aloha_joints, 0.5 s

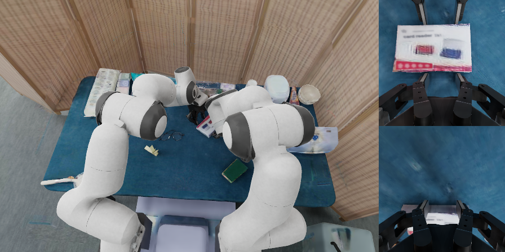R joints 12 23 2 -136 77 166 19, 500 -148 26, 22 31 -92, -82 58 0, 49. L joints -17 43 -6 -98 -24 133 78, 568 -49 20, -22 -30 -93, -81 59 0, 47. Camera -94 -31 1104, 49 3 -87, 7 -100 1
[-0.294, 0.751, -0.108, -1.718, -0.413, 2.323, 1.354, 0.55, 0.206, 0.404, 0.033, -2.382, 1.348, 2.900, 0.333, 0.57]

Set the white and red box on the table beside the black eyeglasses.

[-0.311, 0.517, -0.133, -2.078, -0.565, 2.509, 1.265, 0.55, 0.215, 0.271, 0.035, -2.515, 1.224, 2.839, 0.297, 0.57]
